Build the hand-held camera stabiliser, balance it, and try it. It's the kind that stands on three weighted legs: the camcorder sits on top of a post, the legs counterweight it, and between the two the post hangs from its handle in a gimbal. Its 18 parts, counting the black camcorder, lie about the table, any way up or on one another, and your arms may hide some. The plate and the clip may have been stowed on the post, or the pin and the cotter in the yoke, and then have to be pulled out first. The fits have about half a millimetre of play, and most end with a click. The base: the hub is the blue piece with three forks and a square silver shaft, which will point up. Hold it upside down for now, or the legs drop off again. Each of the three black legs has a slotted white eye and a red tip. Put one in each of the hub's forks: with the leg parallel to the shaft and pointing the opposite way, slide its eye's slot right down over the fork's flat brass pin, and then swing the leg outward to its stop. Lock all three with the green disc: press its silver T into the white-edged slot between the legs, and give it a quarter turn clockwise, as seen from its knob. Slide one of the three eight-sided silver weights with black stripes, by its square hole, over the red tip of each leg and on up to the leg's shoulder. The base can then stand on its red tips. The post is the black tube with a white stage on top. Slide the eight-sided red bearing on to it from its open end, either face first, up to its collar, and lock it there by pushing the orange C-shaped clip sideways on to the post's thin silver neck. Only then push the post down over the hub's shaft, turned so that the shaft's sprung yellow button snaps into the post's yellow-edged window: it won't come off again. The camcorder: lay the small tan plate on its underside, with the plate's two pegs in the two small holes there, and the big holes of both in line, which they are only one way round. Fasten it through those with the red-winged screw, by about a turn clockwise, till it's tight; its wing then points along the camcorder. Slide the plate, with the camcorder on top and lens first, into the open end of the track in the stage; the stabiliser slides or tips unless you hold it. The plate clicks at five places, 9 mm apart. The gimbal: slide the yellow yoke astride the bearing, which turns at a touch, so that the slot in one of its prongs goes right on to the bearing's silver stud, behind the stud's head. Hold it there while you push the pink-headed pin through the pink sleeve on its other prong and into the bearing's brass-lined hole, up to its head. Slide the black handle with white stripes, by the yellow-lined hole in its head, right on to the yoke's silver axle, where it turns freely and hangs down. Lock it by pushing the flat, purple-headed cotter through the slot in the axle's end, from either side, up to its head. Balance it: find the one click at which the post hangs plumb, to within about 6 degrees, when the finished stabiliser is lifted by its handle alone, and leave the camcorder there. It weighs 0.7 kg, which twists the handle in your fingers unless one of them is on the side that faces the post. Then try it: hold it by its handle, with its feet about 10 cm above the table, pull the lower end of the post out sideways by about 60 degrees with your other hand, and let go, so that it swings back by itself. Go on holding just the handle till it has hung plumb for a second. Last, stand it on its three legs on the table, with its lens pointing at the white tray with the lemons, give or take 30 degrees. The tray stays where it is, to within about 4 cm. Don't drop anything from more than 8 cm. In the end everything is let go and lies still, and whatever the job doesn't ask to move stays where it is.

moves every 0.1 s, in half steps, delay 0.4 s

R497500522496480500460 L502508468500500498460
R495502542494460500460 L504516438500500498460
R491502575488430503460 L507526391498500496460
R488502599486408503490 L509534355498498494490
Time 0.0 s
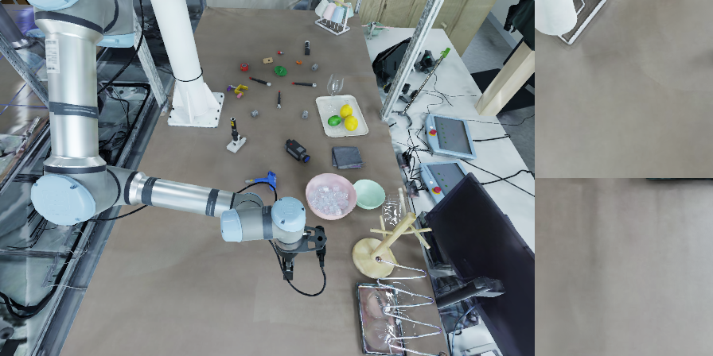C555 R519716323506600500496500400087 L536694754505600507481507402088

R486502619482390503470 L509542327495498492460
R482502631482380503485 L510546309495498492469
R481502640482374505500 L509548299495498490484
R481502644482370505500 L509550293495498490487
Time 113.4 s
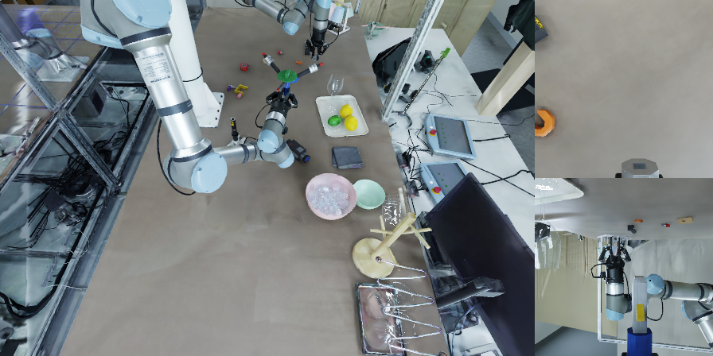C555 R522684498525498597403500525020 L571724626500600498582499443029

L449344361492494505490
L449346357492494505490
L446350353492492503490
L446352351492492503490
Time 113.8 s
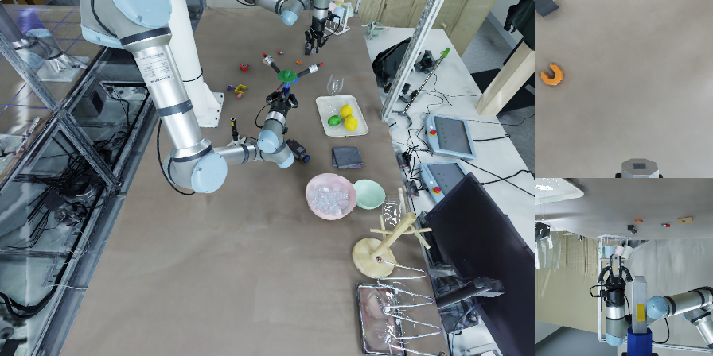C555 R522684498525498597403500525020 L566705611498600495584498446029

L444358347492492505490
L440362344492494505490
L440366342490494505490
L437370338490494505490
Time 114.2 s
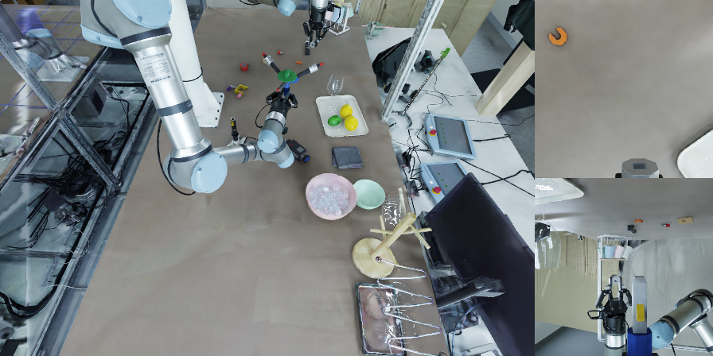C555 R522684498525498597403500525020 L561689596497600492585498448029

L437376334490492505490
L435382330490492505490
L433390326490492505490
L432396322490492505490
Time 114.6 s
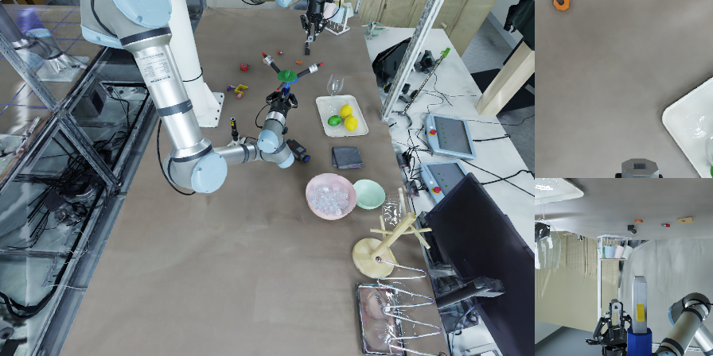C555 R522684498525498597403500525020 L553670575496599488587498451029

L432406318490492507490
L430412316490492507490
L428424310490492507490
L428432308490490507490
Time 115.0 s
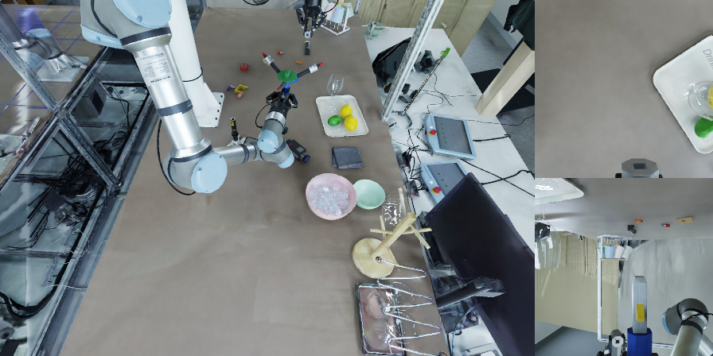C555 R522684498525498597403500525020 L546656555495598483589497454029

L425444304490490505490
L425454302490490505490
L425466300490490505490
L425478298490490505490
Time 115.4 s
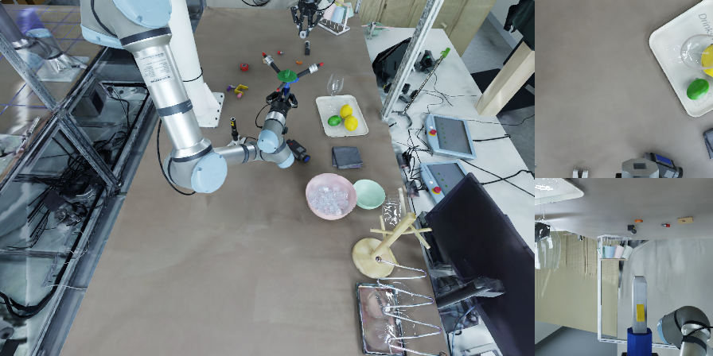C555 R522684498525498597403500525020 L538646533493598479590498457029

L425490296488490507490
L425500296488492507490
L423514297488492507490
L423524299488492507490
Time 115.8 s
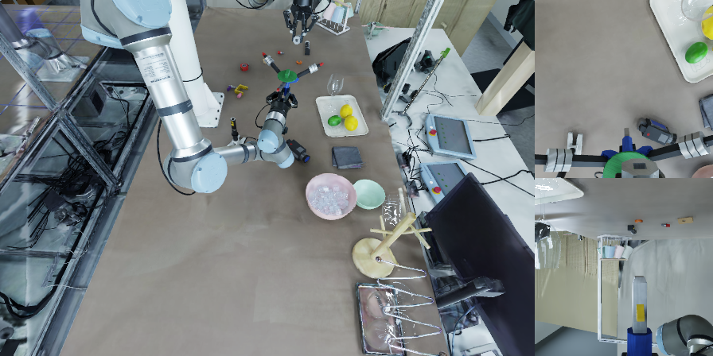C555 R522684498525498597403500525020 L529641509492596475592498461029

L425538304490492505490
L428546308490490505490
L435552330490492505490
L440552352492492505490
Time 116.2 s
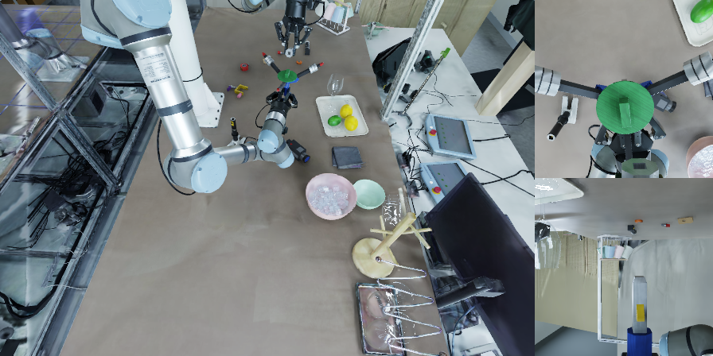C555 R522684498525498597403500525020 L521642485490595470594498465029

L452552381494494504490
L460550404494496502490
L472546438
L482542465
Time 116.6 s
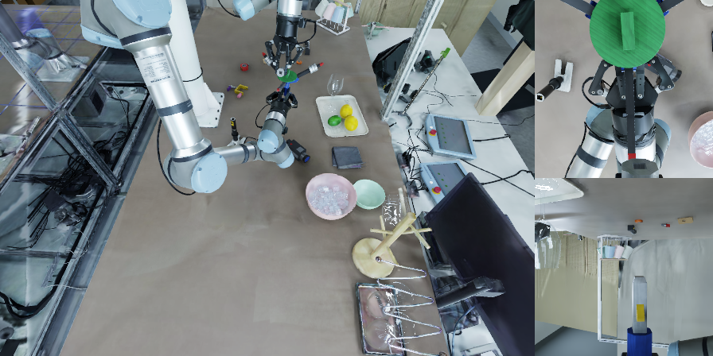C555 R522684498525498597403500525020 L513648464490594466595499468029

L492534493
L499528512
L503524518
L501516516
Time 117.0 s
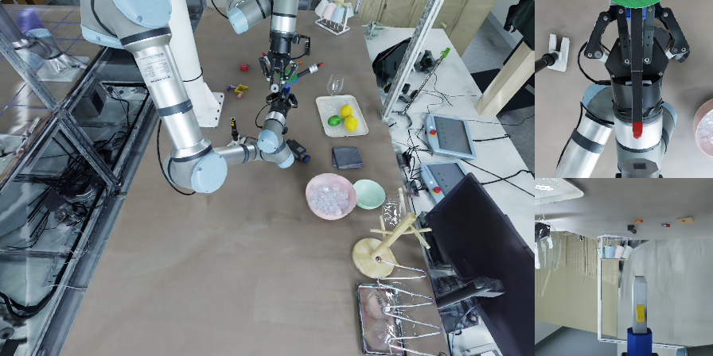C555 R522684498525498597403500525020 L509654453489593464595499470029

L501510510
L500504504
hold
hold
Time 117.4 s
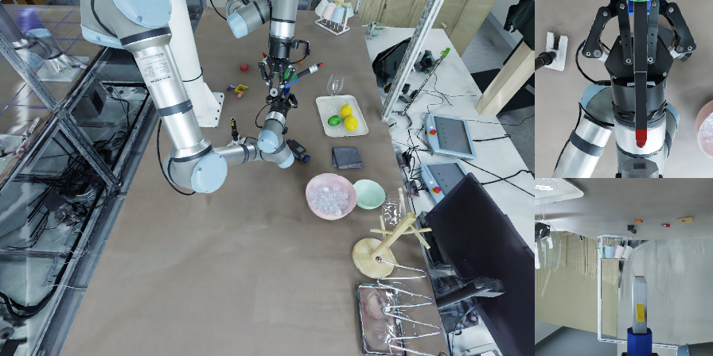C555 R522684498525498597403500525020 L509657454489593464595499470029

hold
L502502502500498502490
L502502504
L504504504498498502490
L506504506496498502490
L506504506
L504502506
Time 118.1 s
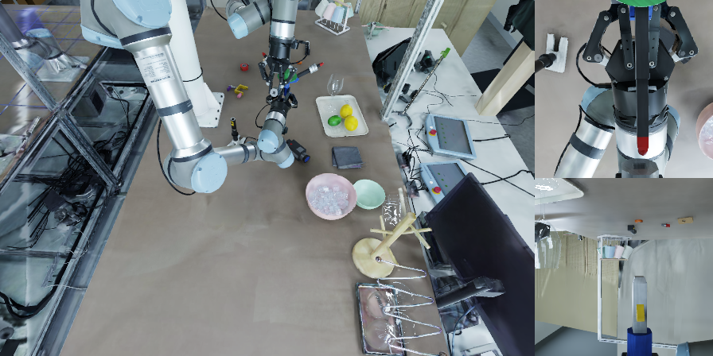C555 R522684498525498597403500525020 L509657455489592463595499470029

L505504508
L505504510
L505506514
L505508518
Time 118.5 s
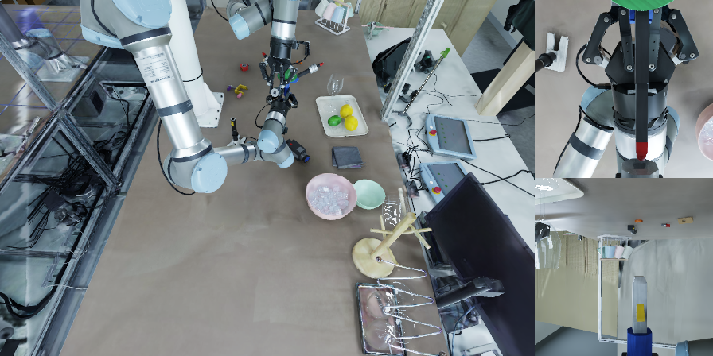C555 R522684498525498597403500525020 L510658456489592462596500471029

L507510522
L508512526
L508512528
L508514530
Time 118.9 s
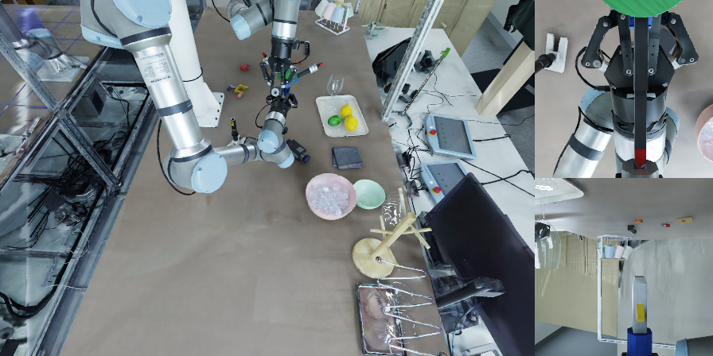C555 R522684498525498597403500525020 L510658457489592462596500471029

L508514530
L508514530
L508514530
L508514530
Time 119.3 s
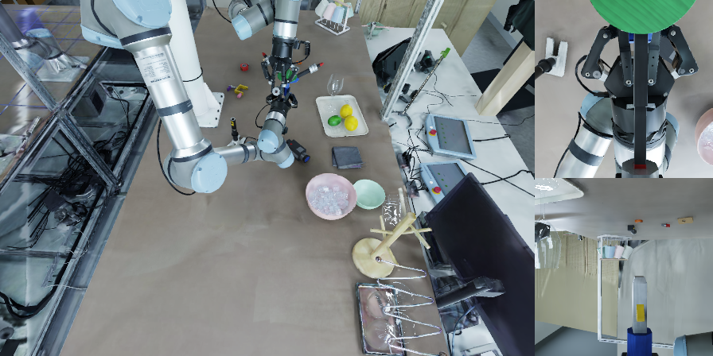C555 R522684498525498597403500525020 L511660460489592462596500471029

L510514529
L510514529
L510514527
L508512528
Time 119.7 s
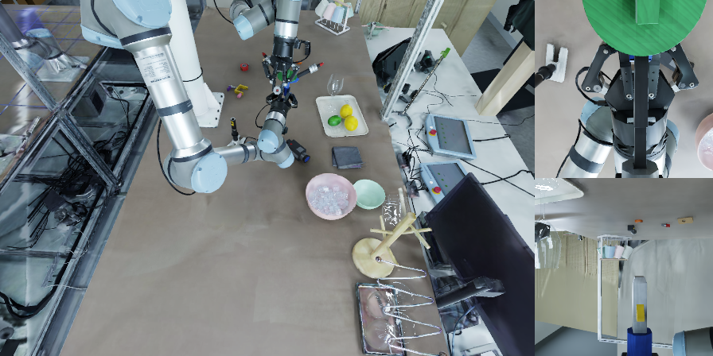C555 R522684498525498597403500525020 L512661463489592462596500471029

L508512524
L505510522
L505508518
L503506514
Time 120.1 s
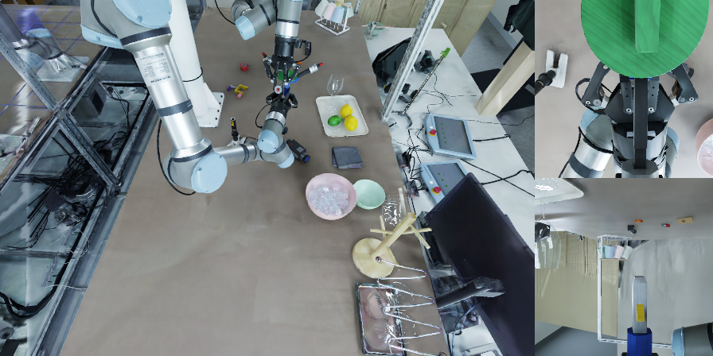C555 R522684498525498597403500525020 L513663467489592462596500471029

L503504508
L502502506
hold
hold
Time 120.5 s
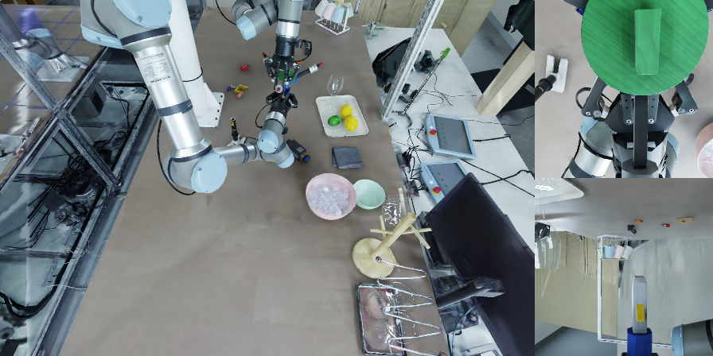C555 R522684498525498597403500525020 L514664469489592462596500471029

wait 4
L500504500500498500517
L500504500500498500517
L500504500500498500517
L500504500500500500517
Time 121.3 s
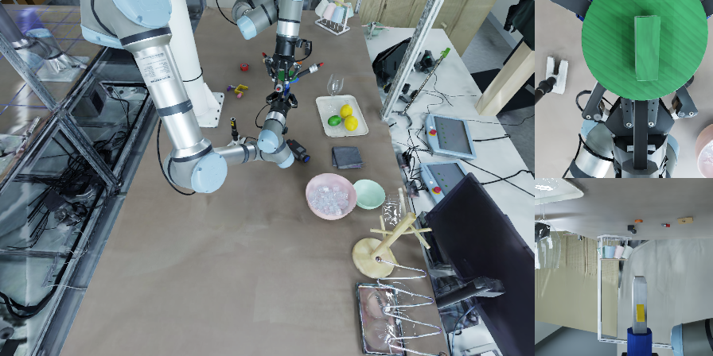C555 R522684498525498597403500525020 L514664470489592462596500471029

L500504500502500500517
hold
hold
hold
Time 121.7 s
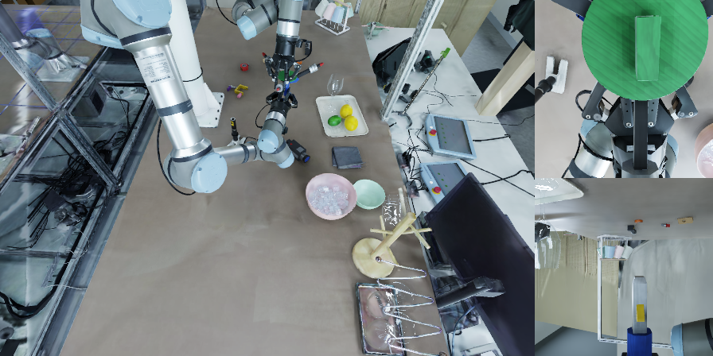C555 R522684498525498597403500525020 L514664470489592461596500471042

L498496496
L498496498
hold
hold
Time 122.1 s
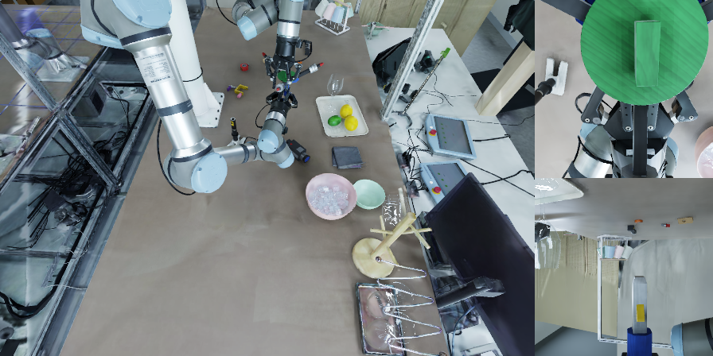C555 R522684498525498597403500525020 L515665471489592462596500471046

hold
hold
hold
hold
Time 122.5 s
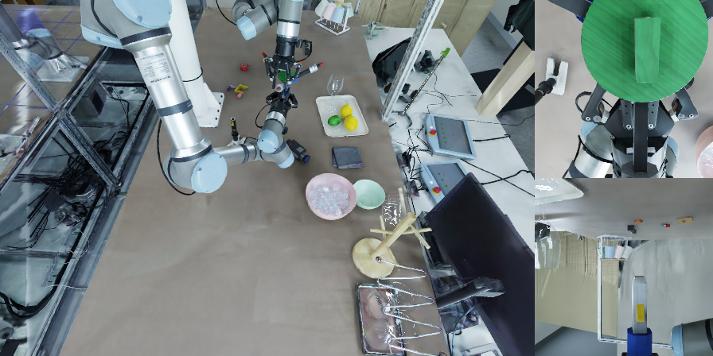C555 R522684498525498597403500525020 L514664470489592462596500471046

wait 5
L505476512
L508448524
L512428537504500500484
L517414549506500498484
R500500500505500520490 L522428567522500493484
R500500500511500539490 L527444582535500488490
R500500500516500567490 L533480606559500482490
R500500500522500591490 L538508626577500477500
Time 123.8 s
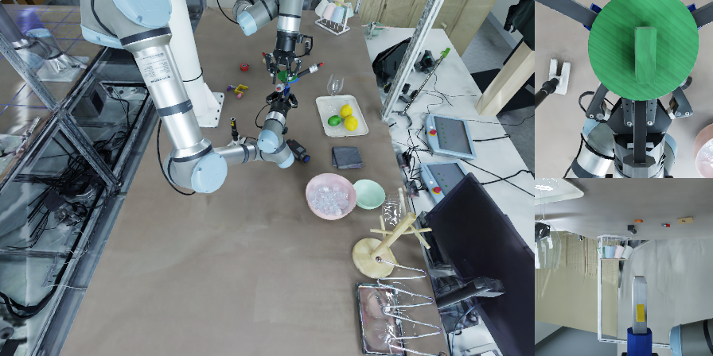C555 R522684498525498597403500525020 L515659473489592463596500471046

R500500500527500608490 L531514602565502482500
R500500500530500618490 L519514573549502487500
R500500500532502624490 L509506544530502492500
R500502500532502626490 L503502522516502497500
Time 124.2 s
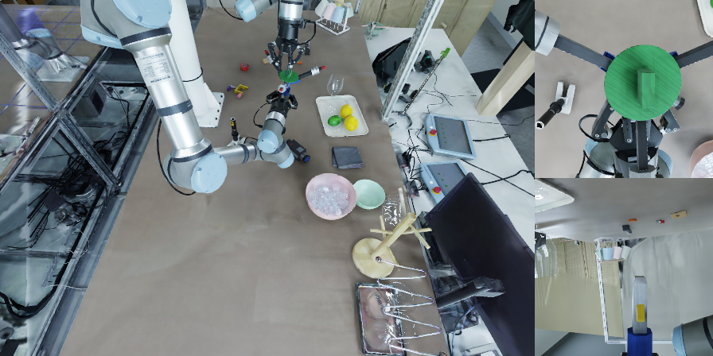C555 R522684498525498597404485525020 L518653482493597475596500472030

R500502500534502628490 L501500508506500498500
R500502500534502630490
R498500500534502630490
R498500500536502630490
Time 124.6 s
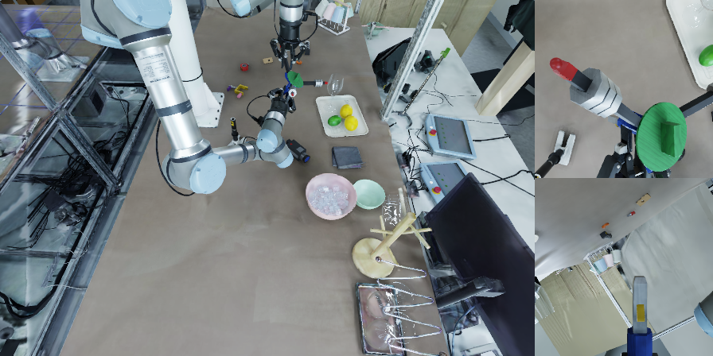C555 R522684498527498596427435519020 L522655493500600499596500471030

R498500500536504630490
R500500500536504628490
R500500500536504628490
R500500500538504628490
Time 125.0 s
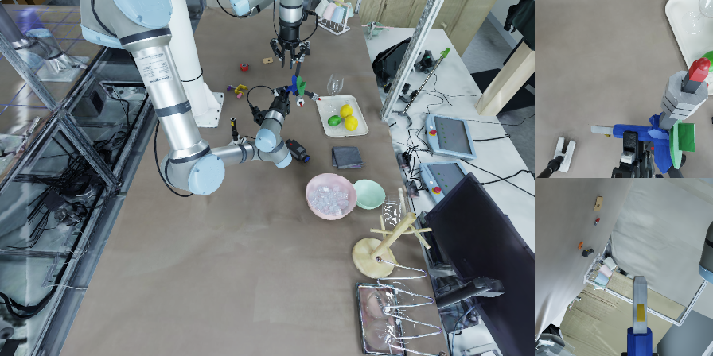C555 R522684498528499596472404508020 L522655493500600500596500471030

R500500500538504628490
R500502500538504628490
R500502500538504628490
R500502500540506628490
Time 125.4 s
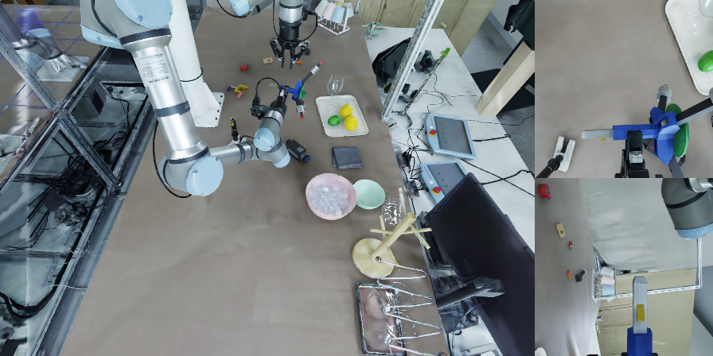C555 R522684498530500596525403492020 L521655493500600500596500471030

R500500500540506628490
R500500500540506626490
R500500500537506614490
R498500500533504602490
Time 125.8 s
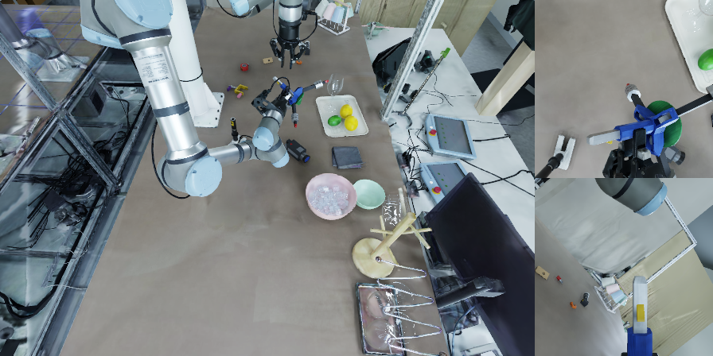C555 R522684498531501595570432478020 L521655493500600499596500471030

R498500500523504573490
R498500500515502547490
R500500500508502526490
R500502500505500514490
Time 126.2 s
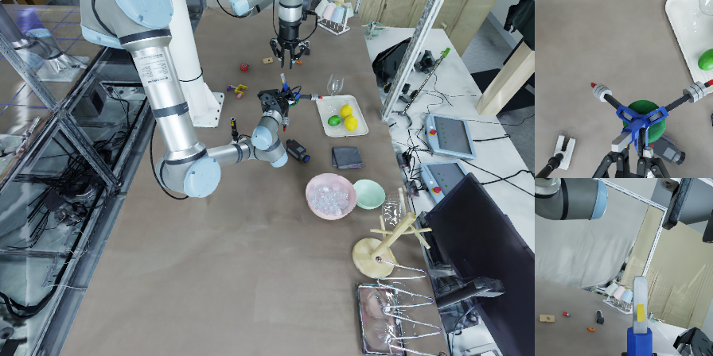C555 R522684498533502594593479468020 L521655493500600499596500471030

R500502500502500506490
hold
hold
hold
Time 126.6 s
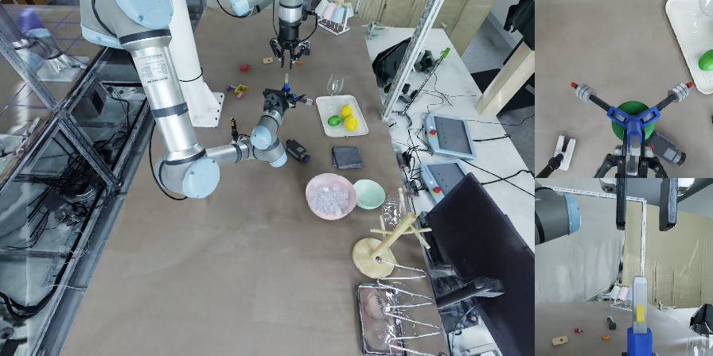C555 R522684498533502594594499467020 L521655493500600499596500471030

hold
hold
hold
L500514504
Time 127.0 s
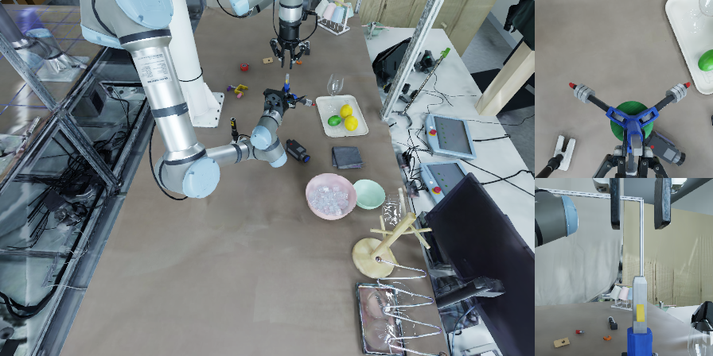C555 R522684497533502594594501467020 L521655493500600499596500471030

L502530506502502500500
L503544510
L503554510
L501560510
L501562512
L501562512502500502500
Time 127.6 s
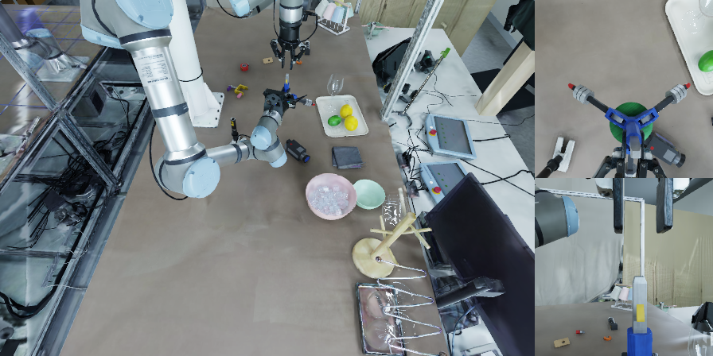C555 R522684498533502594594500467020 L522657494500600500596500471030

L501564512
L501548508
L500534506
L498520502
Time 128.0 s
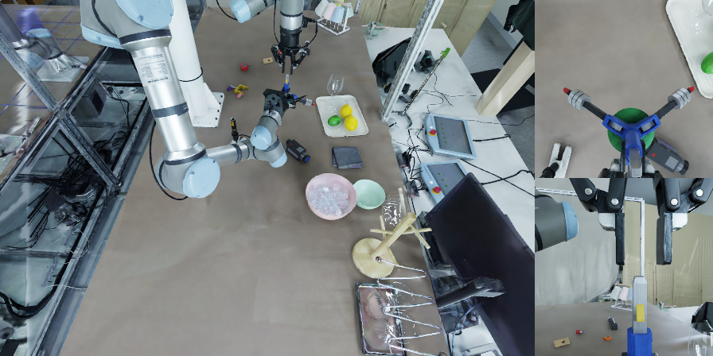C555 R522684498533502594594500467020 L523664495500600501596500471030

L498512500
L496506500
L496504498
hold
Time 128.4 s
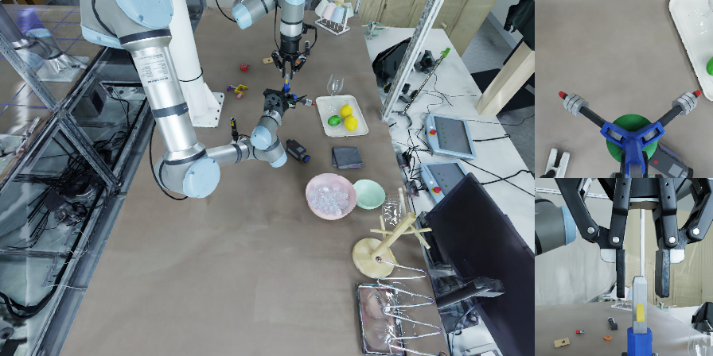C555 R522684498533502594594501467020 L523669496500600501596501471030

hold
hold
hold
hold
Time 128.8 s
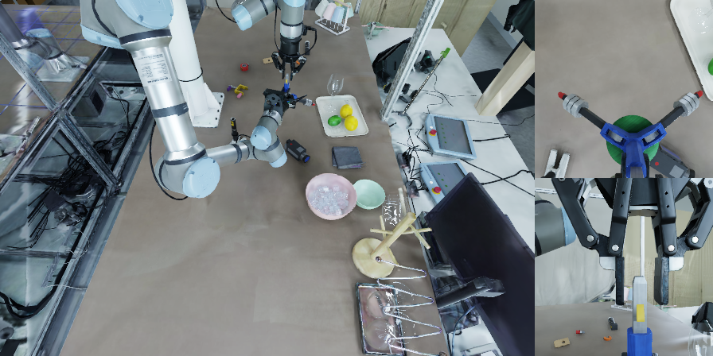C555 R522684498533502594594501467020 L523670496500600501596501471030

L502498500500500500470
L502498500500500500470
L502498500500500500470
hold
L500498500500500500478
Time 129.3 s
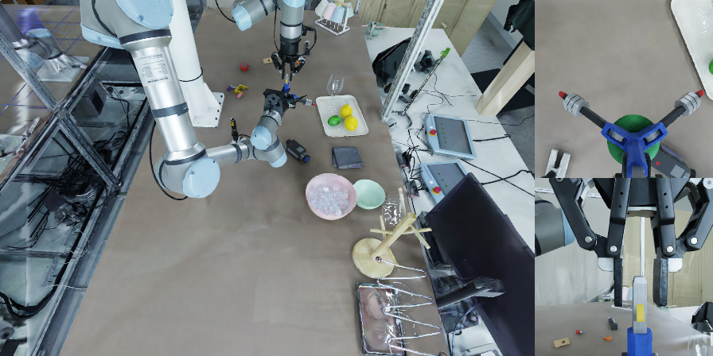C555 R522684498533502594594501467020 L523670496500600501596501471030

L500498500500500500488
L500498500500500500488
L500498500500500500488
hold
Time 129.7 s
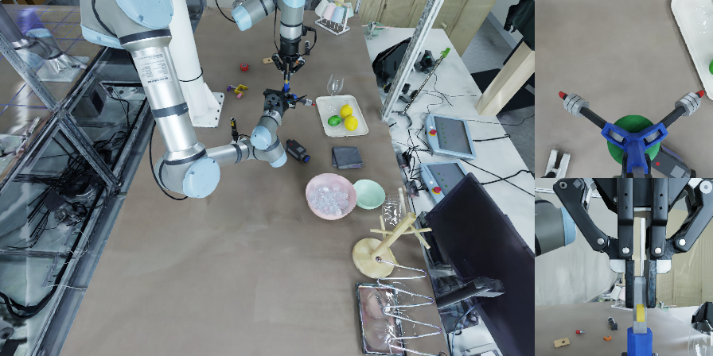C555 R522684498533502594594501467020 L523670496499600501596501471012

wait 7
R500500500500500500526
R500500500500500500526
R500500500500500500526
R500500500500500500526
R500500500500500500521
hold
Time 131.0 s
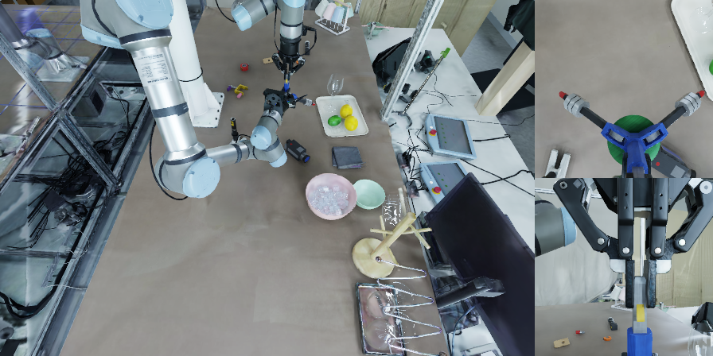C555 R522684498533502594594501467020 L523670496499600502596501471012

hold
hold
hold
hold
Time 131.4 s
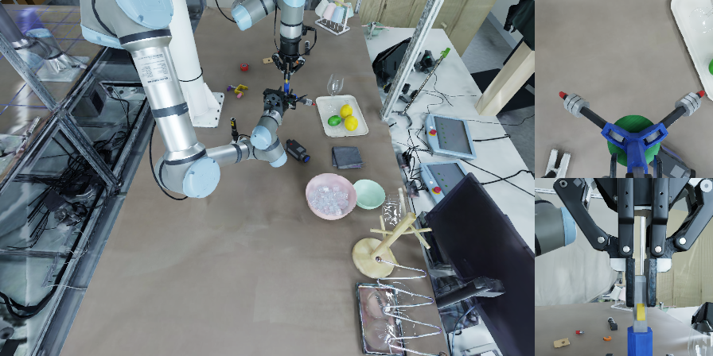C555 R522684498533502594594501467046 L523670496499600501596501471012

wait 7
R493500478
R485500457
R473498426
R464496400500502502500
R449498393495516510500 L503498508500520500490
R439500392489532521500 L505496514500542500490
R426502407478558535500 L508500526500572500490
R417508423469578548500 L512502533500594500490
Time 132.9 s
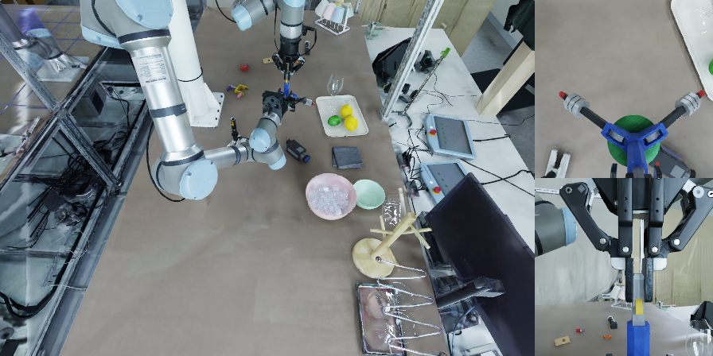C555 R520684493533502594594501467046 L523670496499600501596501471012

R410508434464592556500 L515510541500612500490
R406508438458600563500 L517516543500624500490
R408506440458598559500 L517524547500630500490
R410502442459594555500 L517530547500634500490
